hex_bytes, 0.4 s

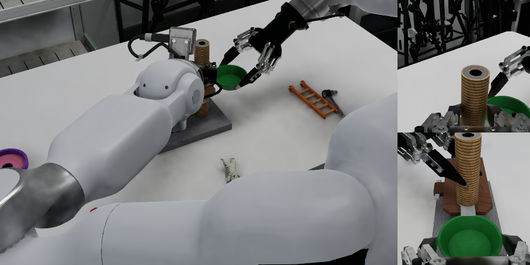R 64 715 987, -73 57 -37, -45 1 89, 75. L 6 666 959, 18 44 88, 98 -2 -19, 30. Camera 807, 0 66 75, 100 0 0

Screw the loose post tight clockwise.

8008008008008008009C180380180A50D7E5991FFF
